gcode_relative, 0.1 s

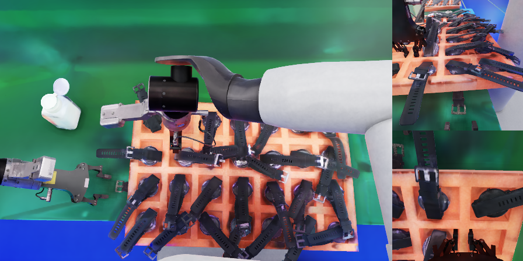R 366 114 64, 0 11 -99, 100 0 0, 16. L 256 287 28, -5 -81 -58, -100 5 1, 39. Camera 132 11 866, 30 7 -95, 2 -100 -6

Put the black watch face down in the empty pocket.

T1 G91 G1 X-0.1 Y-0.3 Z2.3 A0.3 B0.2 C0.1 S0.0
T2 G91 G1 X0.0 Y0.0 Z0.0 A0.0 B0.0 C0.0 S39.8
